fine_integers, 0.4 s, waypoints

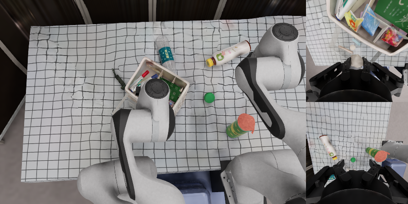R 321 -245 297, -5 -1 -100, -100 -3 5, 85. L 205 158 221, -6 15 -99, -9 -99 -14, 36. Camera -61 141 1352, 29 -2 -96, -6 -100 0
32141,-24542,29742,22234,-21618,-389,8497,20524,15836,22135,-29935,1344,952,3629

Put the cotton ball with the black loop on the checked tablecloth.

32138,-24544,29739,22234,-21617,-390,8500,20097,15884,23472,-29880,1383,1057,892
